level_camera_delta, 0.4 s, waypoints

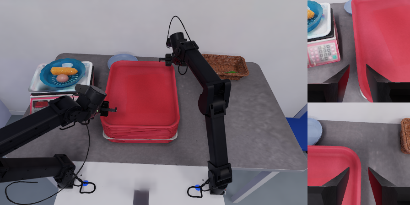R 135 645 826, -2 77 64, 100 0 3, 37. L -201 647 529, 4 68 73, 100 4 -9, 31. Camera 840, 3 76 65, 100 -4 0

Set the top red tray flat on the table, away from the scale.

R498522505500501500499 L504517498503489496501
